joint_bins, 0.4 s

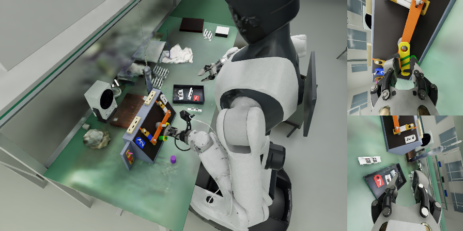R joints -151 -40 127 -122 -112 -15 -39, 273 -282 201, 60 73 -34, 62 -15 77, 36. L joints 110 -59 -51 -125 139 2 -39, 314 119 126, 87 -19 -44, -49 -37 -79, 25. Camera 48 628 995, 26 -56 -79, -91 -41 0

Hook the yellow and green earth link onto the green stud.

128 128 128 128 128 128 128 77 126 127 128 130 127 127 129 0
